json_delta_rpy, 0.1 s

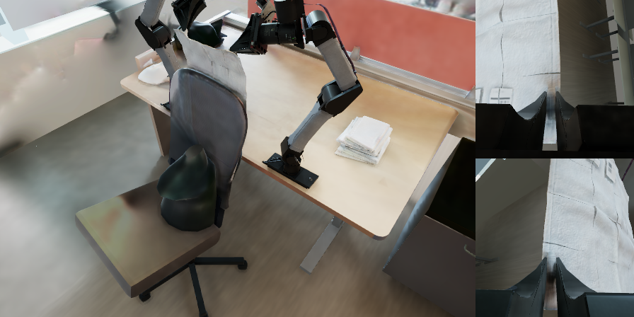R -102 -106 513, -22 94 -24, 74 0 -67, 9. L -89 111 508, -51 -80 -31, -62 10 78, 9. Camera -783 -674 965, 53 44 -73, 63 -78 -1

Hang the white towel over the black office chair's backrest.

{"right": {"position": {"x": -18.1, "y": 2.4, "z": -3.4}, "rotation": {"roll": -0.1, "pitch": -1.5, "yaw": 0.0}, "grip": 0.00}, "left": {"position": {"x": -18.2, "y": 1.0, "z": -3.2}, "rotation": {"roll": -0.3, "pitch": -0.1, "yaw": 0.1}, "grip": 0.00}}
